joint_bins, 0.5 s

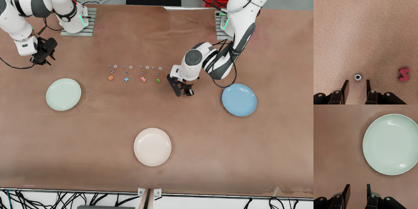R joints 6 -23 -7 -160 -5 139 -59, 361 -530 174, 0 1 -100, 88 -47 0, 32. L joints -20 29 -16 -121 17 146 12, 451 184 31, 0 2 -100, -89 -46 0, 33. Camera 870 25 1033, -31 0 -95, -2 100 1

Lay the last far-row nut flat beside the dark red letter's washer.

128 128 128 128 128 128 128 92 127 130 129 128 128 129 127 93
